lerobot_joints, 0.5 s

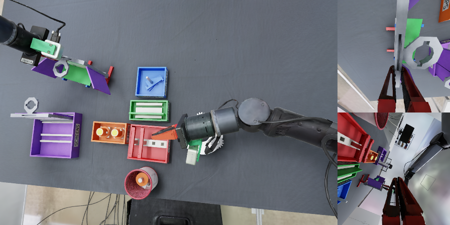R joints 13 125 -62 68 -36 145, 305 -89 209, -21 97 -13, -41 4 91, 0. L joints -40 148 -103 3 86 60, 554 257 186, 4 -2 -100, -95 30 -5, 12. Camera 297 -210 676, 13 19 -97, 1 -98 -19
{"right_j1.pos": 12.9, "right_j2.pos": 124.6, "right_j3.pos": -61.7, "right_j4.pos": 68.0, "right_j5.pos": -35.9, "right_j6.pos": 145.0, "right_grip.pos": 0, "left_j1.pos": -39.9, "left_j2.pos": 148.3, "left_j3.pos": -102.6, "left_j4.pos": 3.1, "left_j5.pos": 85.5, "left_j6.pos": 60.5, "left_grip.pos": 14}

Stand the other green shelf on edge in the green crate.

{"right_j1.pos": 13.5, "right_j2.pos": 128.0, "right_j3.pos": -63.1, "right_j4.pos": 68.3, "right_j5.pos": -33.9, "right_j6.pos": 128.0, "right_grip.pos": 26, "left_j1.pos": -43.4, "left_j2.pos": 146.9, "left_j3.pos": -99.3, "left_j4.pos": 0.4, "left_j5.pos": 87.9, "left_j6.pos": 53.5, "left_grip.pos": 0}
